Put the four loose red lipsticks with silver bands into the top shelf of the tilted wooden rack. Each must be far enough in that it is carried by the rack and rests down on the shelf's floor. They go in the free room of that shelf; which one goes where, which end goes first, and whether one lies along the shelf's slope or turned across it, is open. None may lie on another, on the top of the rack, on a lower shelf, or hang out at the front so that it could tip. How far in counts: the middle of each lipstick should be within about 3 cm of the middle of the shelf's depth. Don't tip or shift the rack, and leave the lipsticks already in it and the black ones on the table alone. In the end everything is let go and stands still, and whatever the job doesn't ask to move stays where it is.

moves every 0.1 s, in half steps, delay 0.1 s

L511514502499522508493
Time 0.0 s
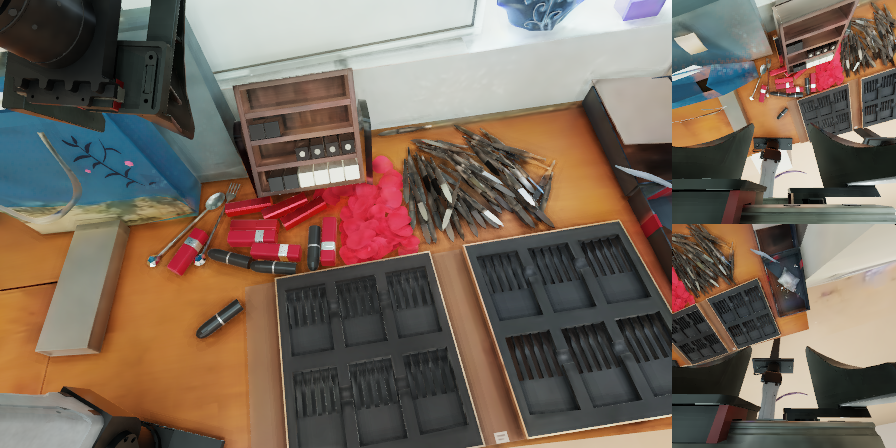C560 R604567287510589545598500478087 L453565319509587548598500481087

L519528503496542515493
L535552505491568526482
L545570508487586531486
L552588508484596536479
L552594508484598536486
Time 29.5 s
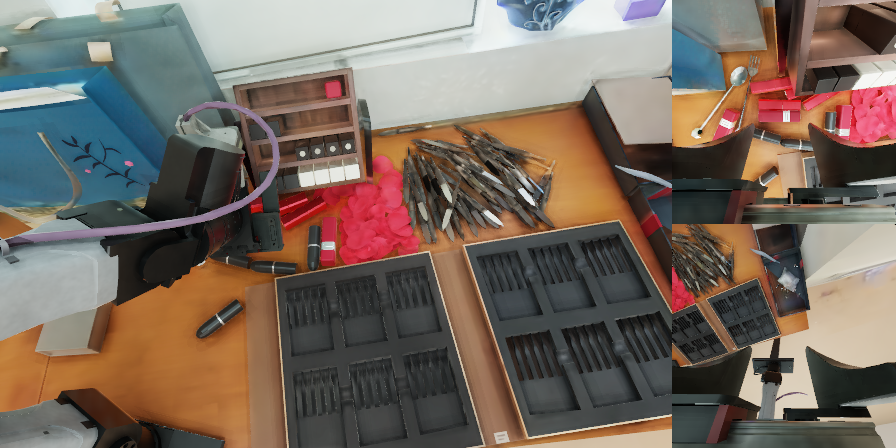C560 R604567287510589544598500478087 L456629328501572569600498501086

L505538507490510502500
L507532500490510502500
L508528497490508502500
L508518497493508500500
L509510499494508499500
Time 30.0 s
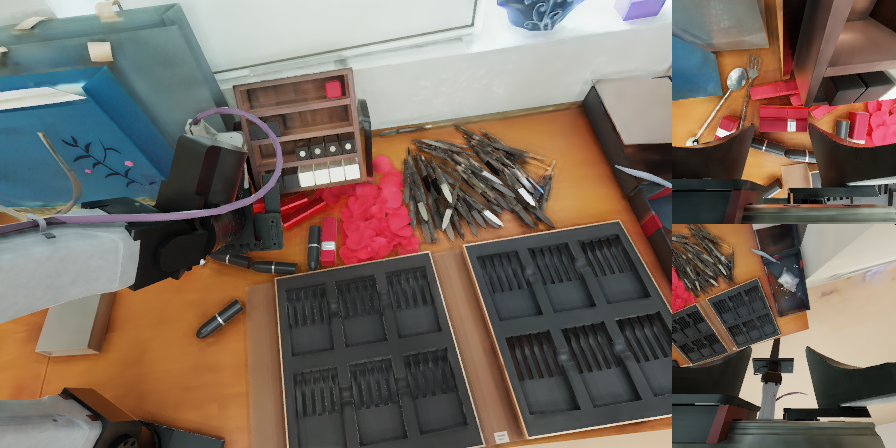C560 R604567287510589544598500478087 L455635329500576565600501500086

L509504499497508500460
L509504499497506500460
L510504498497506500460
L509504499497506500460
L509502499497506500460
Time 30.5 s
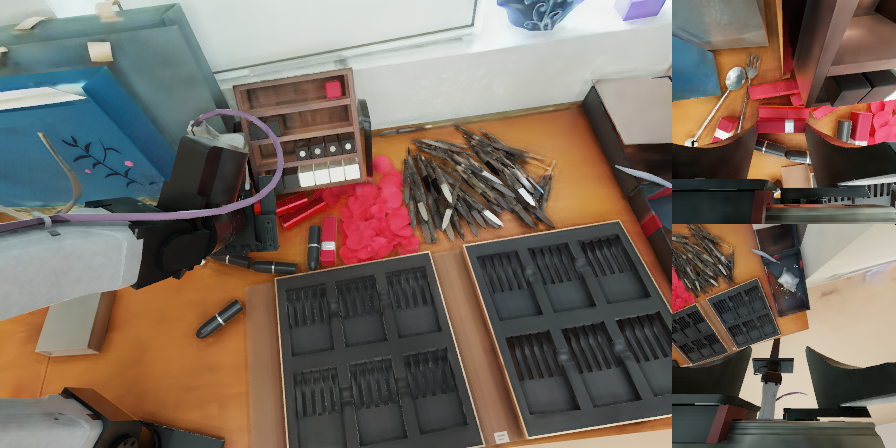C560 R604567287510589544598500478087 L455635329500576565600501500073

L515498494497508500490
L519494489496510498490
L525490487497512500490
L537486484499516498490
L542490480499516498490
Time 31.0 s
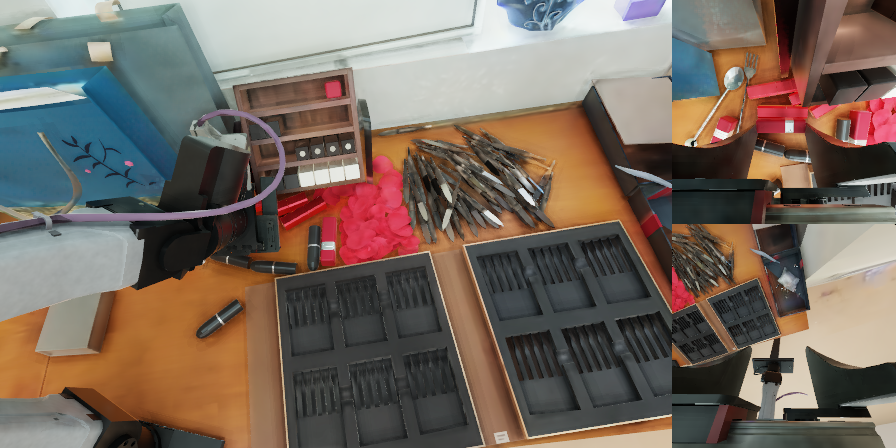C560 R604567287510589544598500478087 L457635328501576565600501496073

L541494481500516497490
L531496485500512497490
L521500488500508497490
L513502491
L509502491
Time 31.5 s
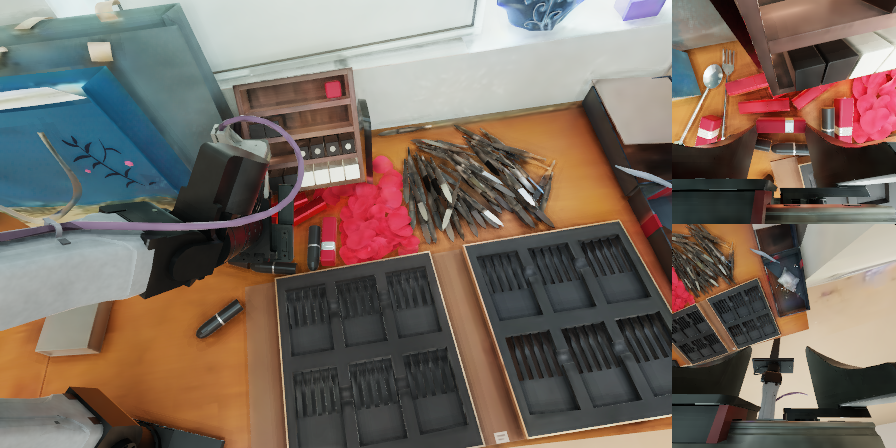C560 R604567287510589544598500478087 L462635326507576565599500490073

L506502491499502498514
L504502492497502500515
L504502492497502500513
L504502492
L503502493
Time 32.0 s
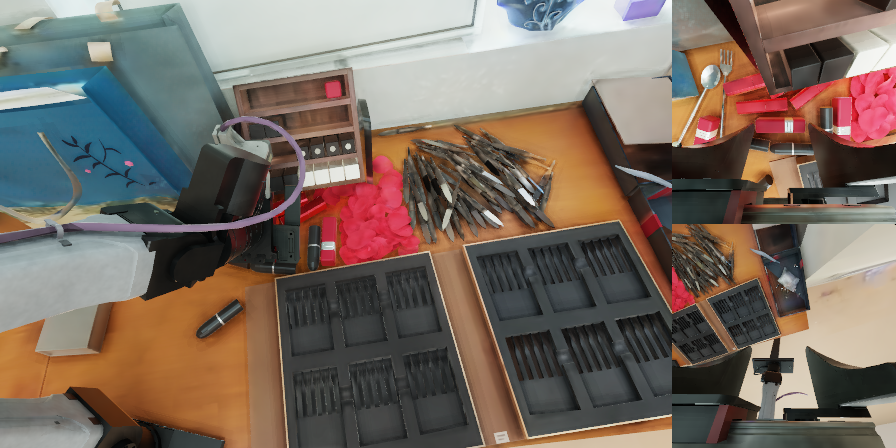C560 R604567287510589544598500478087 L462635326507576564599500489086

L501502494
L499502496
L496488491497502502500
L494476487493504505500
L504452495494518509500
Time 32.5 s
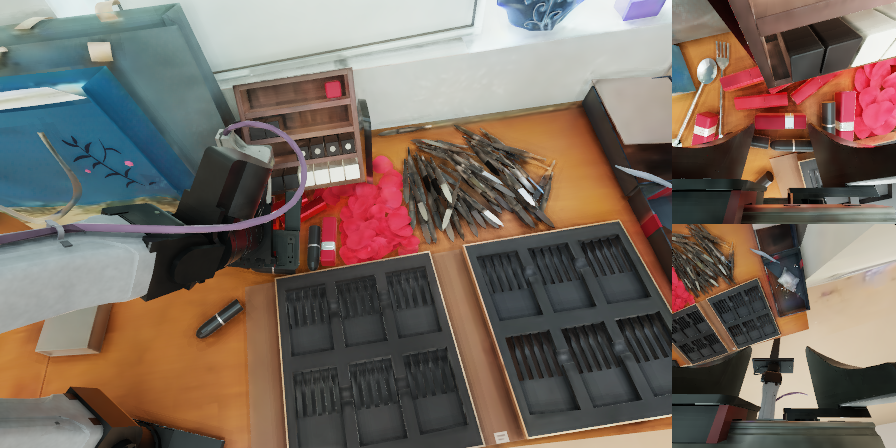C560 R604567287510589544598500478087 L461636322505580560599503488086

L519432506496534512500
L528434519494558519492
L527444525488576525492
L528458522483590531489
L527472518479596537493
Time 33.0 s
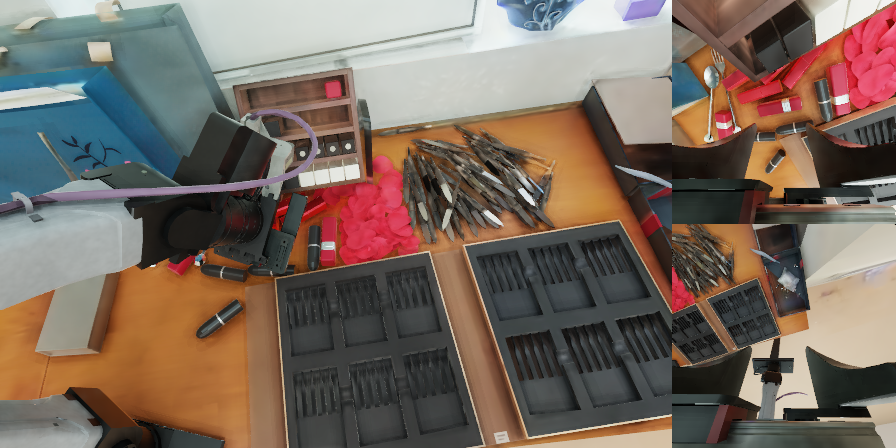C560 R604567287510589544598500478087 L462629320508589545589514456076

L527476518479598537490
L528476522480598534493
L529478524480600534490
L527480525480600534494
L528484527480598534491
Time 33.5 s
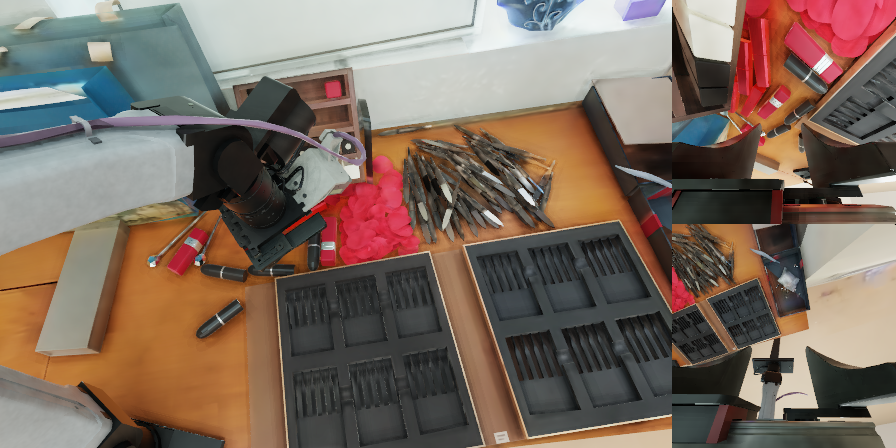C560 R604567287510589544598500478087 L464627319501598519543517411060

L527486528480596531493
L526490530484584526492
L526492533489574522495
L527504532495548513500
L528516529500526507500
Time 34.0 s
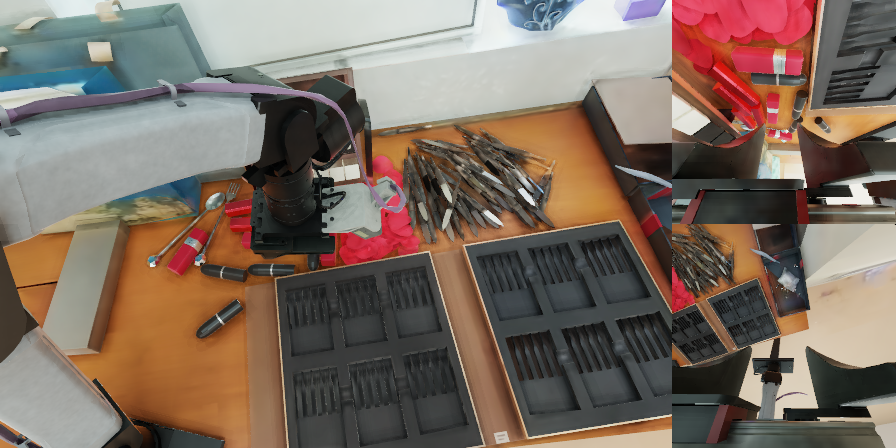C560 R604567287510589544598500478087 L469628320490599505492504400050

L519516523502510503500
L511512519502504503500
L510502522506504501500
L510498522507502500500
L510494522507502500500
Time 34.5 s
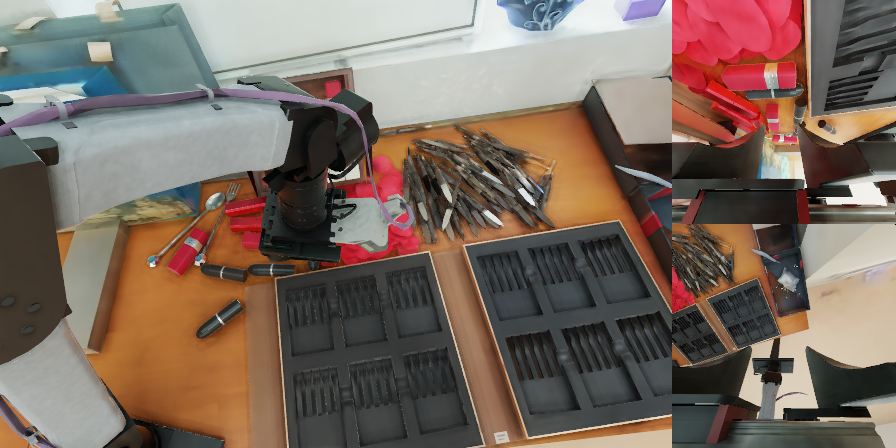C560 R604567287510589544598500478087 L470631320487599502489501401050

L510494522507502500500
L512494524506502498500
L512494524506502498500
L507494517506502498500
L504498512
L500498507
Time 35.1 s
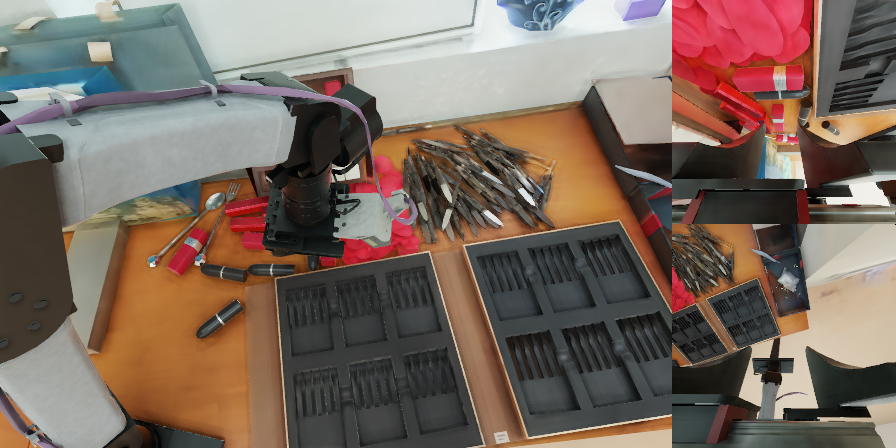C560 R604567287510589544598500478087 L471630322488599505489504401050

L501498504
hold
hold
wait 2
L496514505500498503483
L492526510498498504483
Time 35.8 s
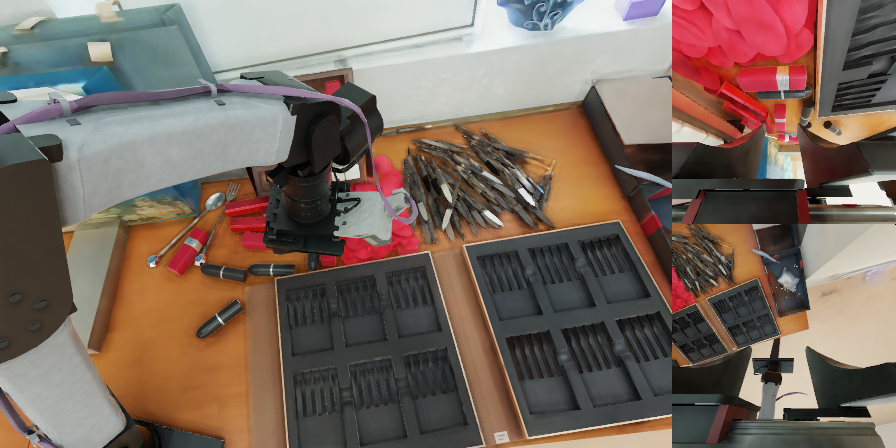C560 R604567287510589544598500478087 L471630323488599506488505401043

L490534507495498506490
L490536502493498507500
L490530500495498506500
L493524500495498506500
L493516500
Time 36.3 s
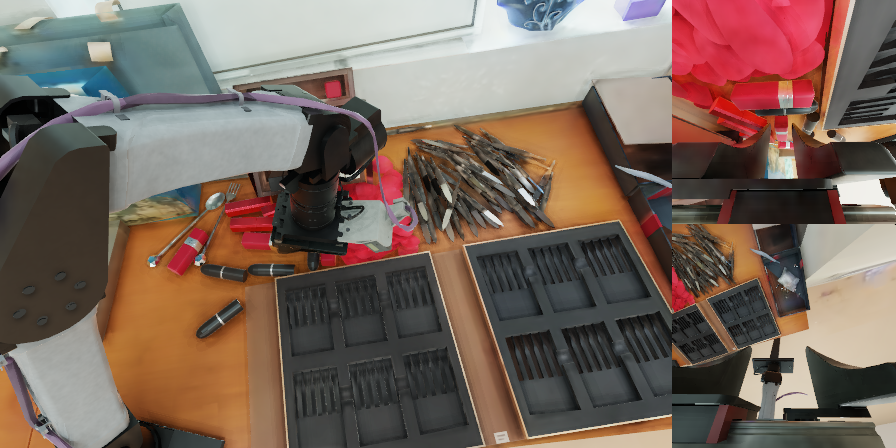C560 R604567287510589544598500478087 L471637324484599503488501401033

L493510500
L494504499498498501475
L494502499498498501475
L494502499498498501487
L494502499498498501489
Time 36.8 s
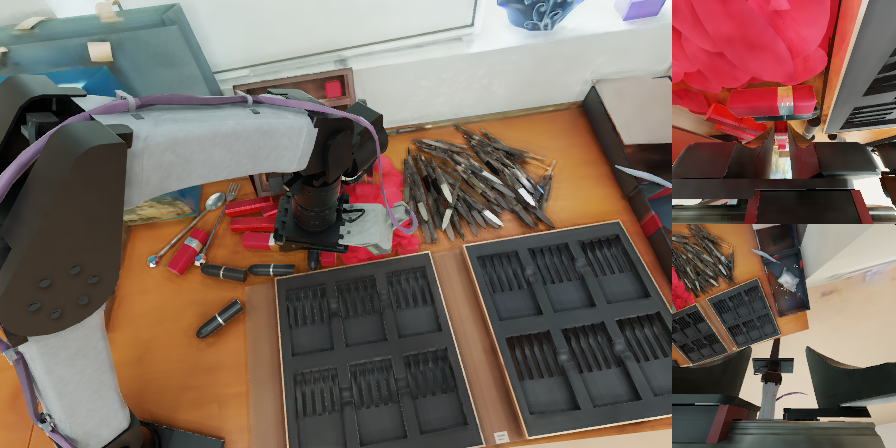C560 R604567287510589544598500478087 L471638323483599502488500401020

L494502499498498501489
L494502499498498501489
L494480499502500496490
L495458496505500494490
L513424501512504479490
L532392507522508465490
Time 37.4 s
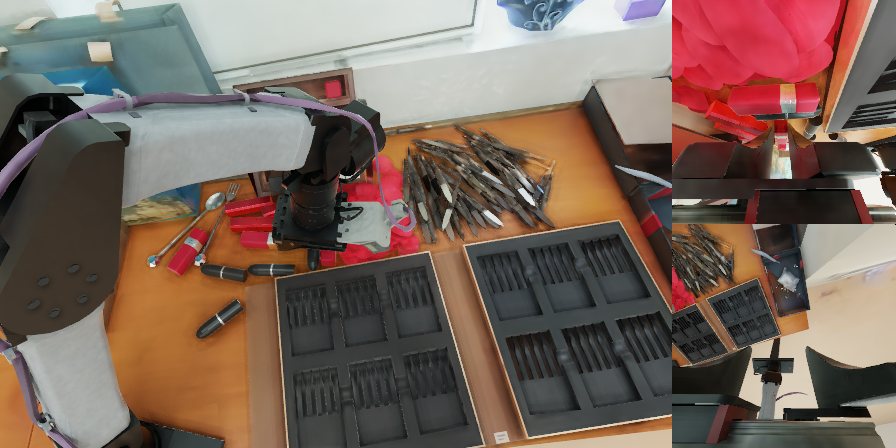C560 R604567287510589544598500478087 L471636324485599504489502401020

L562362515531520439490
L586352518536530419490
L594348515536538409490
L587356498531544412490
L572368488531546415490
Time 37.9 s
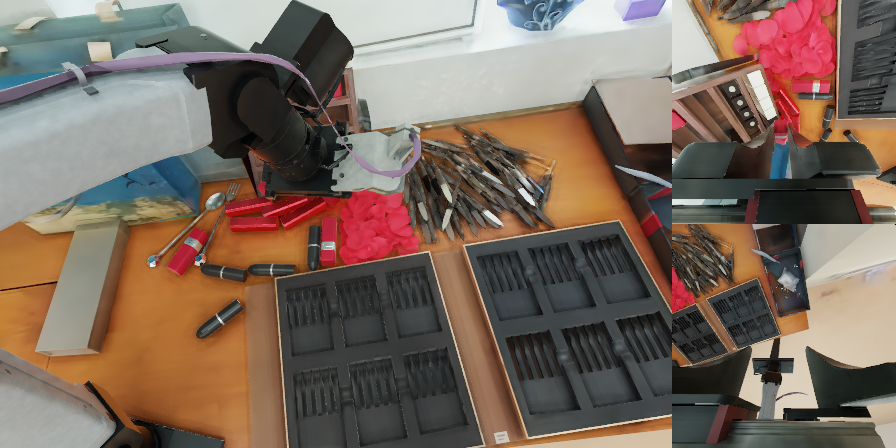C560 R604567287510589544598500478087 L485605333535588532485539409020

L561378482529548416490
L539386472526548416490
L529392465526550416490
L518408456527554417490
L513420449527558420490
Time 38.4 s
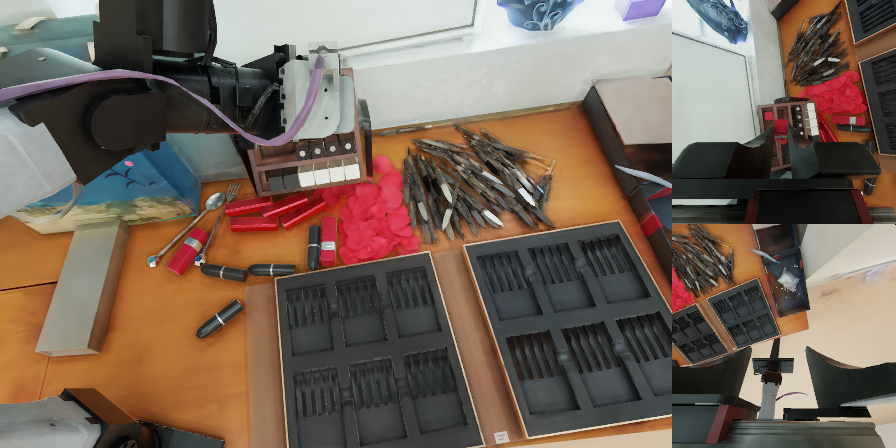C560 R604567287510589544598500478087 L491580339582540540499571430020

L501460460515548441490
L494494470500538461490
L493522483486528480490
L493544493481518494490
L497544492482514498490
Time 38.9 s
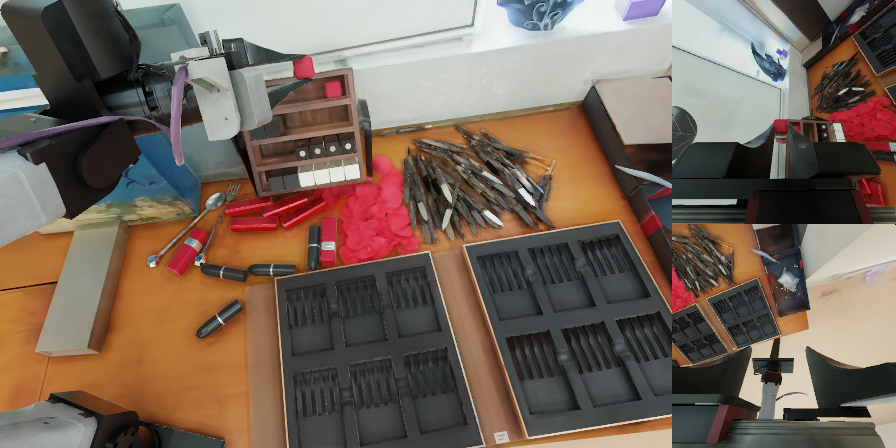C560 R604567287510589544598500478087 L487576342595513529508577437020

L499526488489510498490
L503514483493508497490
L505508482495508496490
L503506481496508498490
L503510481493508497490
